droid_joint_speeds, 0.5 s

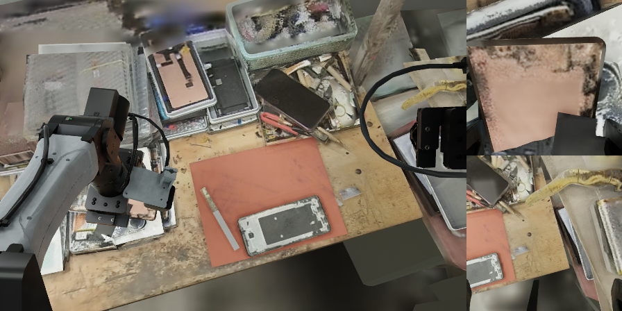R joints -14 76 97 -83 -6 -12, 272 -280 302, 48 -2 -88, -2 -100 1, 98. L joints -7 96 64 -58 0 92, 280 193 52, -2 0 -100, -99 17 2, 85. Camera 50 8 800, 38 -1 -93, -4 -100 0

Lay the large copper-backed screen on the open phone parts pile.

[0.00, 0.00, 0.00, 0.00, 0.00, 0.00, 0.00, 0.00, -0.10, 0.22, -0.33, 0.00, 0.01, 0.00]
